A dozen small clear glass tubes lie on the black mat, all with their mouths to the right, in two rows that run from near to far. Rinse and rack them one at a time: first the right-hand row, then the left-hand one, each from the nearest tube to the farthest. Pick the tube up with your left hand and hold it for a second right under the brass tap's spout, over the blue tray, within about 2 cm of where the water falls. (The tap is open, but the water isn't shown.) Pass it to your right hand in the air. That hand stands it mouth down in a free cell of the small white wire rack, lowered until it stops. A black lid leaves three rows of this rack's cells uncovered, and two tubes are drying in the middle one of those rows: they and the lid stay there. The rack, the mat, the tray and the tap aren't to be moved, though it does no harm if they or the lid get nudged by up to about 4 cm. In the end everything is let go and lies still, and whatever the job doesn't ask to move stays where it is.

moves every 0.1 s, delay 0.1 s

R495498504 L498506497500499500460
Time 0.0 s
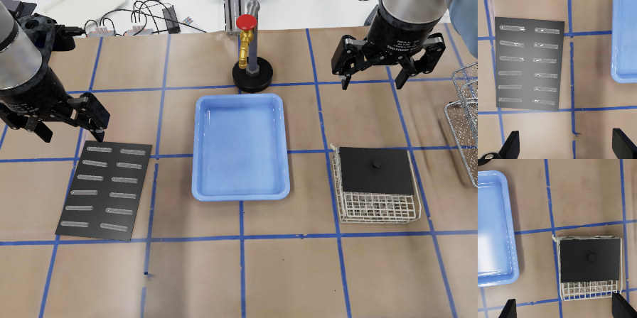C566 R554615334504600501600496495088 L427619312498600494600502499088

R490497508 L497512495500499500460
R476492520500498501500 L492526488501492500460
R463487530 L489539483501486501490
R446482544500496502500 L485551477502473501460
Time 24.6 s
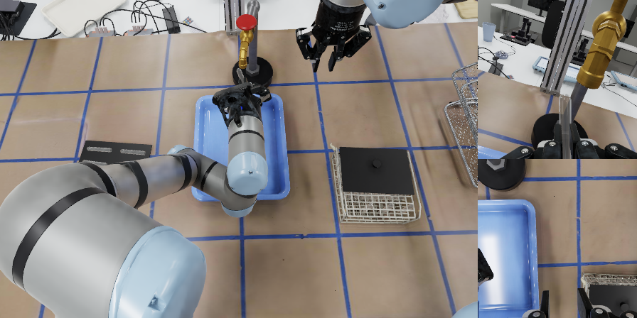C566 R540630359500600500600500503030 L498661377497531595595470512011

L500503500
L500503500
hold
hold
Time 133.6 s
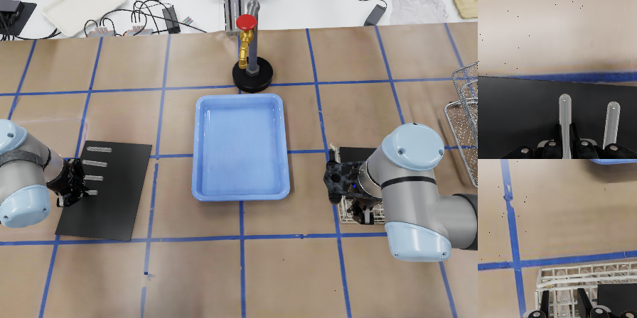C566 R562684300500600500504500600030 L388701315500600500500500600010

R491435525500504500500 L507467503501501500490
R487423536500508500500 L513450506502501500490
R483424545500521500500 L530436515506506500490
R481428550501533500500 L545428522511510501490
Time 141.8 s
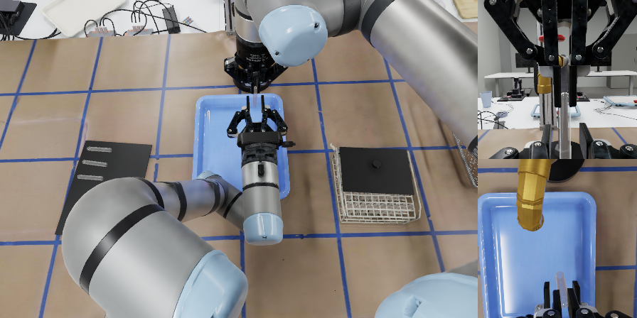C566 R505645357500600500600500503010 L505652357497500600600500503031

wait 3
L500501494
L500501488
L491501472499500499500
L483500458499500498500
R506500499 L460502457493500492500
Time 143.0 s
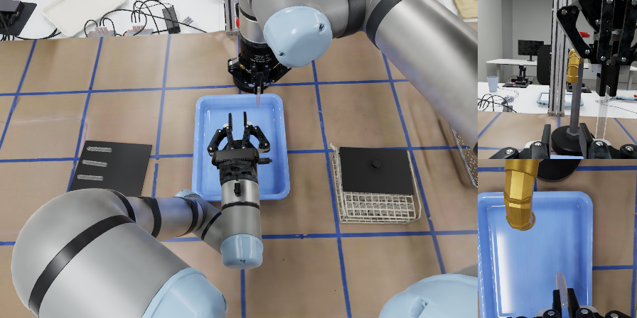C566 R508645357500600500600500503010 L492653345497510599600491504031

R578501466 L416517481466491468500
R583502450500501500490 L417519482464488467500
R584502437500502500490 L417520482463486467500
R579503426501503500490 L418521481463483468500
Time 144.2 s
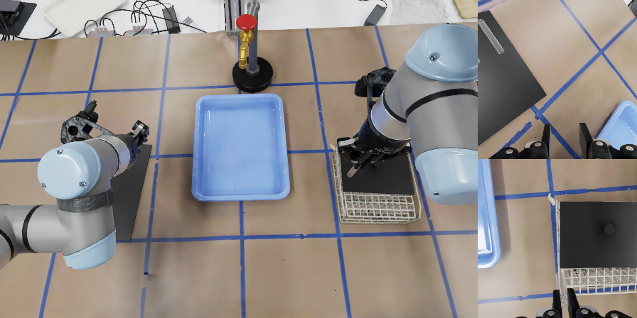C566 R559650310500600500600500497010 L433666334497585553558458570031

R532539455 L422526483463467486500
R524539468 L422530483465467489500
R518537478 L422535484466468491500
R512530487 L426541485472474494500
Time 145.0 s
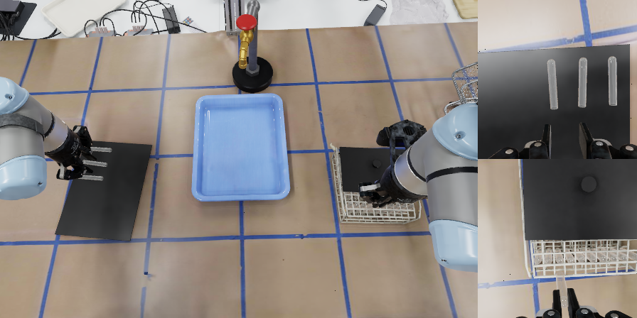C566 R569665296500600500600500497010 L397683327499600504512496599031

R500502500 L477531498497497500500
L487522498
L493514499
L496508499
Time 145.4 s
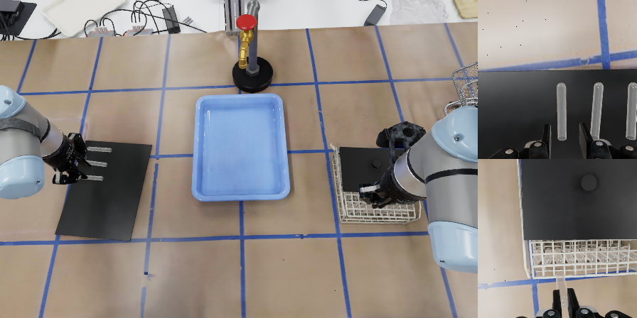C566 R569666296500600500600500497010 L391690326500600500509500600031

L498505499
L499503499
L499502499
L500502500
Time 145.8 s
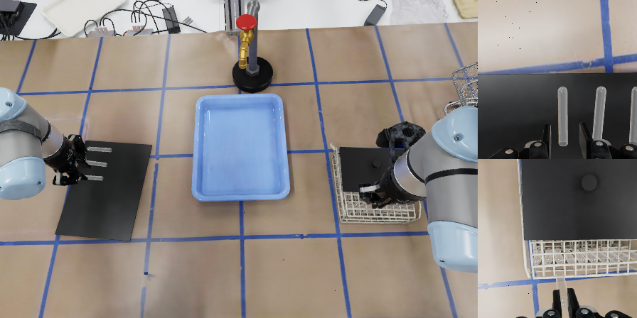C566 R569666296500600500600500497010 L390692326499600500509500600031

hold
hold
hold
hold
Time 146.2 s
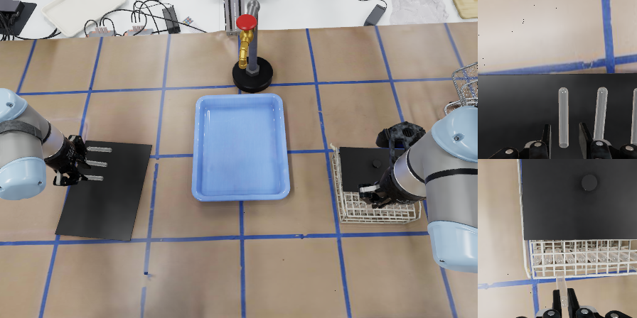C566 R569666296500600500600500497010 L390692326500600500509500600031

hold
R501503499 L500505500
R501505499 L500511500
R501508499 L500517500
R501510499 L500522499
R501511499 L500522499
R500511499 L500521499
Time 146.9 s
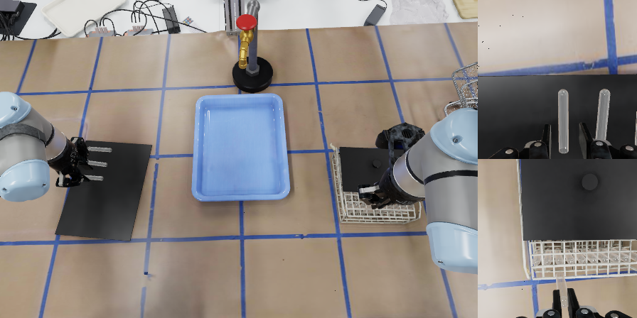C566 R569667296500600500600500497010 L390695326499600500509500600031

R500510499 L500516499
R500510499 L500512499
R500509500 L500508499
R500509500 L500505500
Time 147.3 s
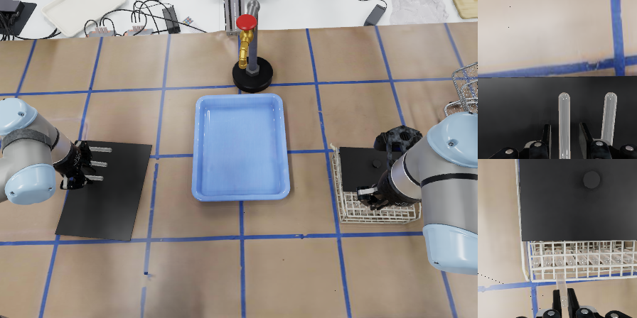C566 R570669296500600500600500497010 L390700326499600500509500600031

R500507500 L500503500
R500505499
R500503499
R500502499
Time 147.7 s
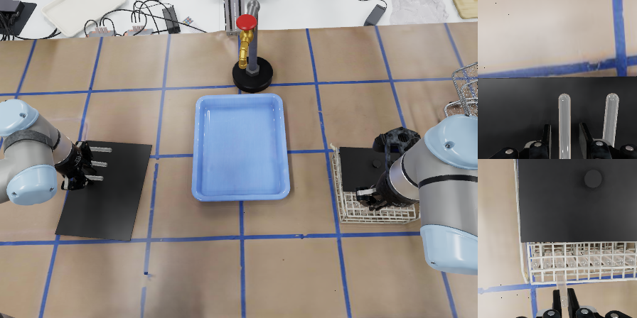C566 R570670296500600500600500497010 L390700326499600500509500600031

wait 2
R500504499
R500506500
R500512500
R500517500
R500521500
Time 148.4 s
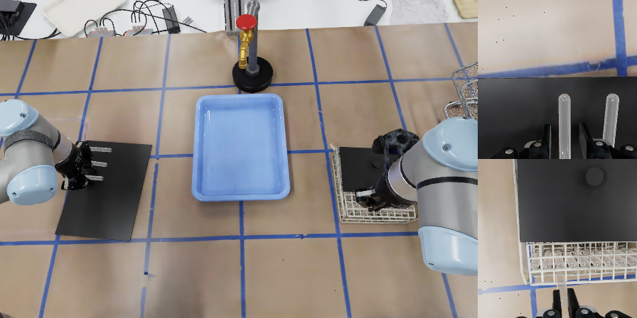C566 R569672296500600500600500497010 L390701326499600500509500600031

R500523500
R500524500
R500523500
R500521500
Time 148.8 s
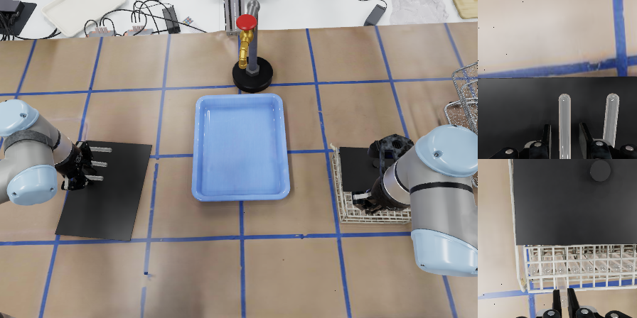C566 R570677296500600500600500497010 L390701326500600500509500600031

R500519500
R500516501
R500514501
R500510501
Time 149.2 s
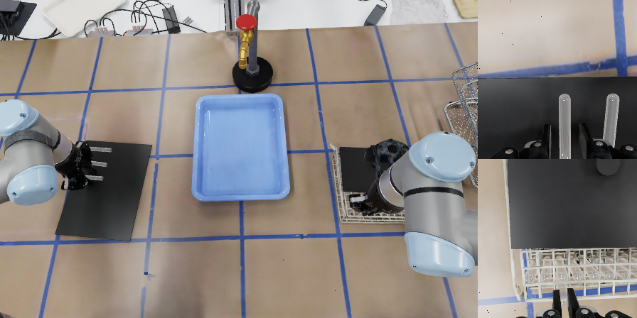C566 R570682296500600500600500497010 L390701326500600500509500600031

R500508500
R500505500
R500503500
hold
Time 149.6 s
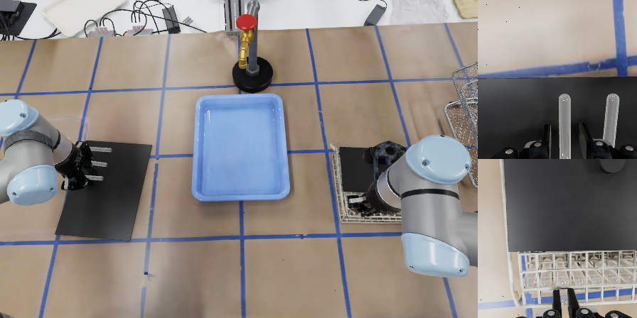C566 R570684296500600500600500497010 L390701326500600500509500600031

hold
hold
hold
R500499500500501500520 L500500500500500500470
R500499500500501500520 L500500500500500500470
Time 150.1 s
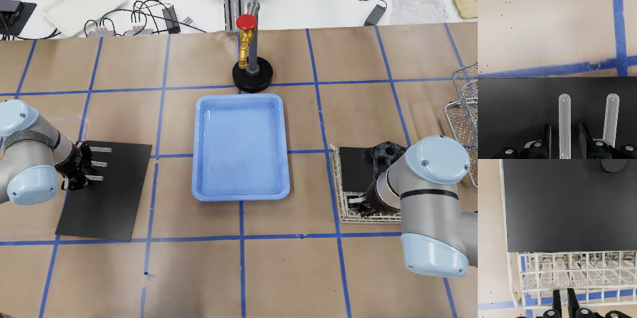C566 R570685296500600500600500497010 L390701326500600500509500600031

R500492500500501500520 L500500500500500500470
R500485501500501500520
R497465508500500500513 L500493500500500500481
R494447515 L501487500500500500490
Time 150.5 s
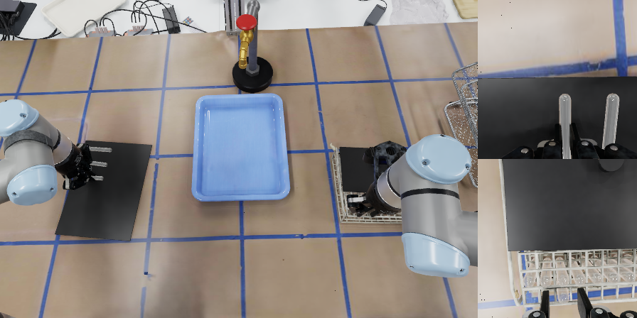C566 R569683296500600500600500496030 L390701326500600500509500600011

R486430531 L506468502501500500490
R480419544 L511451505502501500490
R472416560500499500500 L527437511506505500490
R467418571500498500500 L541428516511509500490
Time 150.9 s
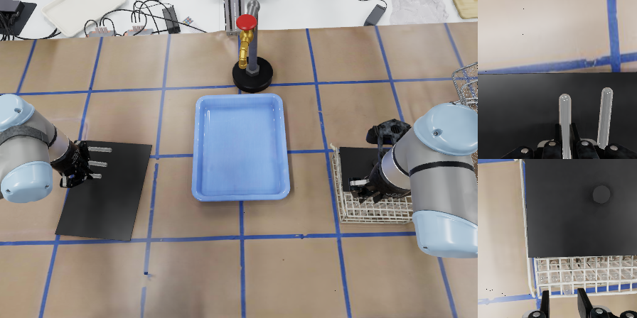C566 R567669302500600500600500496030 L391695326500600500509500600011

R462424581500497500500 L556431521518516502490
R459430587500496500500 L567437525523521503490
R456437592500496500500 L575448528528525505490
R454442595500496500500 L580457530530527507490
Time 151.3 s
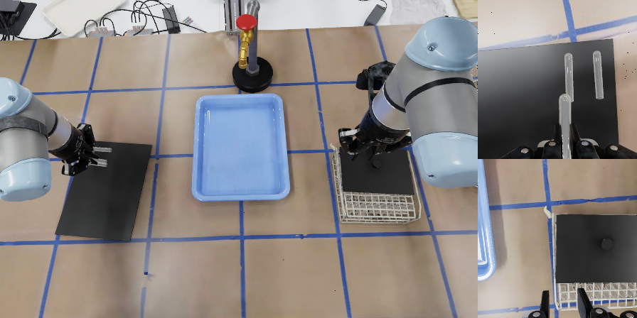C566 R558650321500600500600500498030 L403678331499599513520487597011

R456449592500496500500 L584465531532528509490
R457455589500496500500 L586471531532528511490
R463464577 L588476532533528514490
R468470567 L588480532533527515490
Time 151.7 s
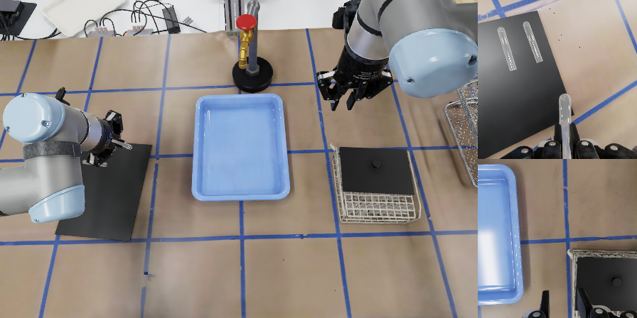C566 R548637343500600500600500501030 L422670339498592538543466584011

R476479551 L589483532533526517490
R482485538 L589485532533525519490
R489491524 L588487534533523521490
R493494514 L588488535533522522490
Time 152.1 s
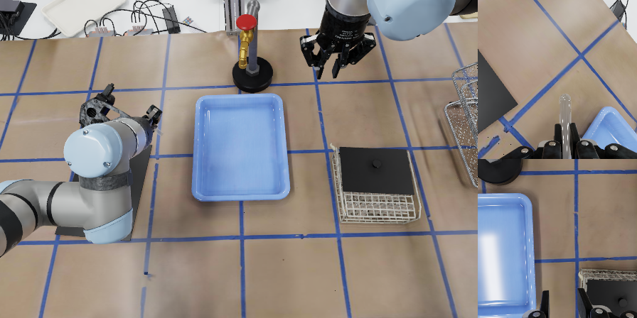C566 R541631357500600500600500503030 L444665347498578563565454560011

R497497508 L587489537533520523490
R498498504 L587490538533518524490
R499499502 L587492540531516525490
L587493542530514525490
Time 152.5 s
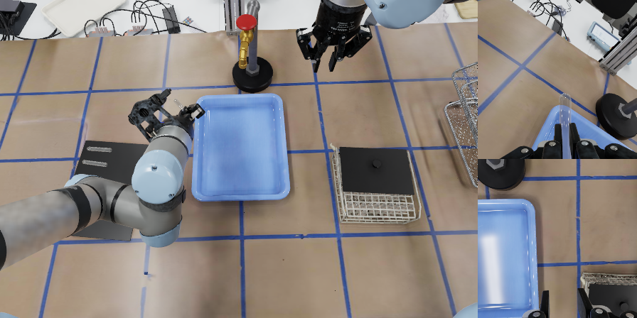C566 R540630359500600500600500503030 L464662357497557582583455534011

L583496543526511522490
L579498543521508518490
L568501540515505512490
L559502536510503508490
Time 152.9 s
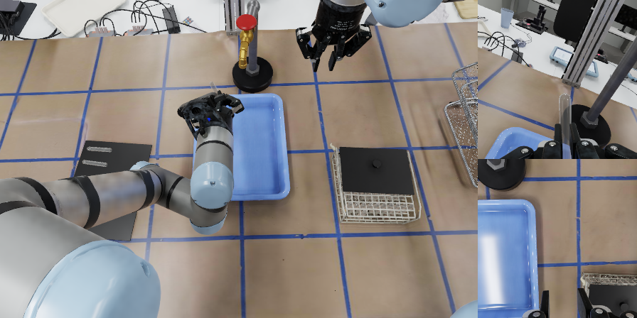C566 R540630359500600500600500503030 L484661368497537593593466516011

L545503529506501505490
L533503522503501503490
L521503514
L512502509
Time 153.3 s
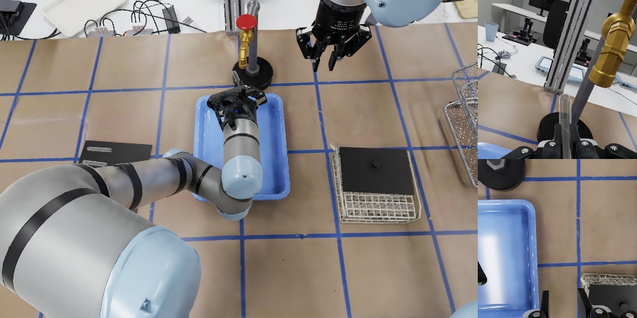C566 R540630359500600500600500503030 L496661375497531595595470512011

L507501505
L504501502
L502501501
hold
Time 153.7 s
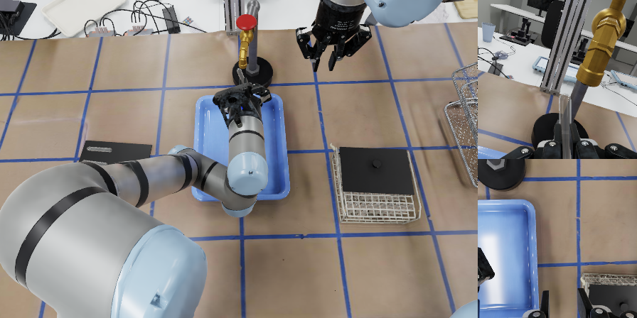C566 R540630359500600500600500503030 L498661377497531595595471512011

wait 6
R494500500
R488500499
R470501498 L500499495502500501490
R453502498 L500499490504501503490
R434505497 L502497476509502509490
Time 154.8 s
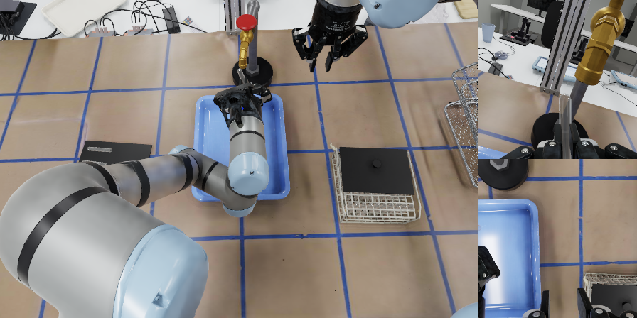C566 R537630359500600500600500503030 L499662377497530595595471512011

R420507495 L504495464513503514490
R417511495 L509488455517504518490
R417514494 L513482449520504521490
R435524495 L515477454520503521490
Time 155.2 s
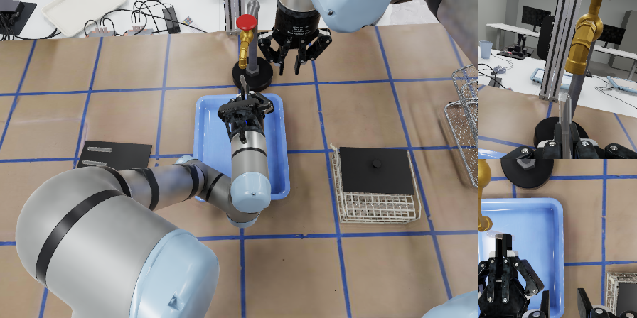C566 R520631358500600500600500503030 L500660369497521598598480507011

R452532497 L516475461518502519490
R470536498 L514478472514501515490
R483537499 L512481481511500511490
R491532499 L508488489507500507490
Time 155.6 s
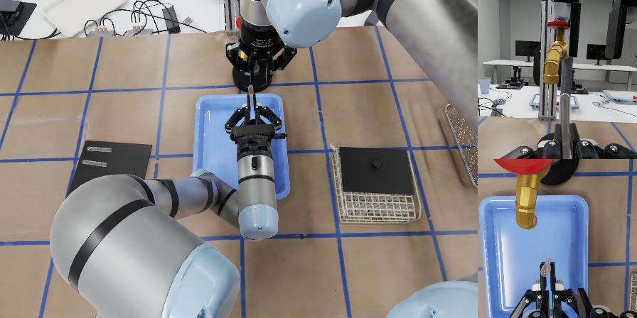C566 R507637357500600500600500503030 L503655360497505600600495503011

R496526500 L505492494504500504490
R498518500 L503496497502500502490
R499512500 L501498498
R499507500 L501499499
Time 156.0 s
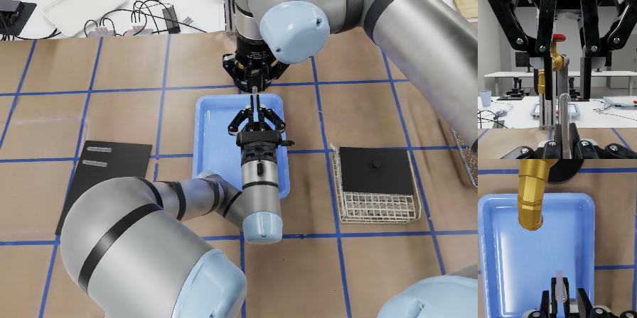C566 R505644357500600500600500503030 L505652358497501600600499503011

R500505500
R500503500
hold
hold
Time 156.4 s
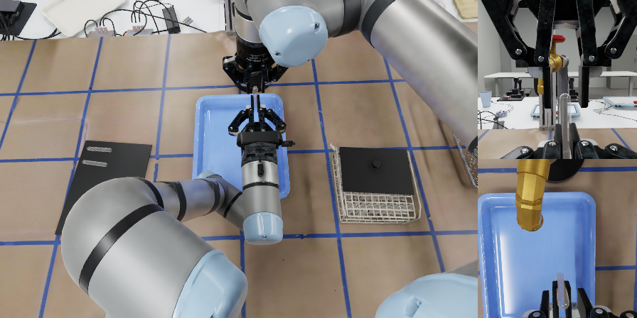C566 R505645357500600500600500503030 L505652357497500600600500503011

hold
hold
hold
R500498499500500500470
R500498499500500500470
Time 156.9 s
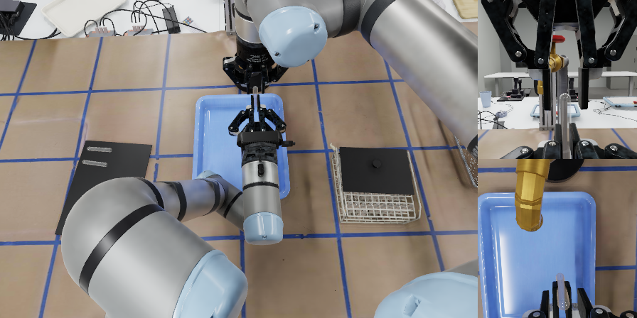C566 R505645357500600500600500503030 L505652357497500600600500503011

R500498499500500500470
R500498500
R500498500501500500481
R500498500501500500490
